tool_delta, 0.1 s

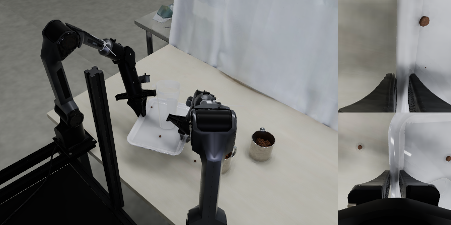R 58 877 813, -19 95 24, -91 -26 31, 13. L -101 874 932, 25 89 -37, 88 -37 -28, 12. Camera 967, 0 68 73, 100 0 0

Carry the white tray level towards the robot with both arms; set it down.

R531483486500497498487 L468516511499502499488
